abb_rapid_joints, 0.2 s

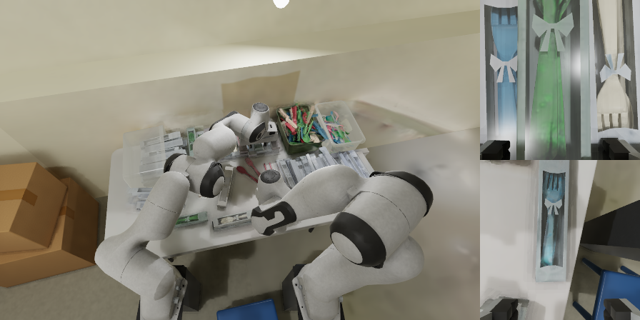R joints 37 -10 0 -170 4 152 145, 234 -129 107, -13 -6 -99, -91 -39 15, 62. L joints -27 67 -7 -57 8 124 1, 662 -103 35, 1 0 -100, 17 -99 0, 68. Camera -164 -18 1148, 55 1 -84, -1 -100 -2
T_ROB_R: MoveAbsJ [36.8,-9.8,-0.2,-170.1,3.9,152.0,144.6], vmax, fine, tool0;
T_ROB_R: g_MoveTo 61.7;
T_ROB_L: MoveAbsJ [-27.3,66.7,-7.2,-57.0,8.2,123.5,0.6], vmax, fine, tool0;
T_ROB_L: g_MoveTo 67.7;

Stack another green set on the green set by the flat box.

T_ROB_R: MoveAbsJ [37.1,-9.9,-0.1,-170.1,3.9,152.1,144.7], vmax, fine, tool0;
T_ROB_R: g_MoveTo 61.6;
T_ROB_L: MoveAbsJ [-27.3,66.0,-7.2,-58.0,8.2,123.5,0.5], vmax, fine, tool0;
T_ROB_L: g_MoveTo 70.1;
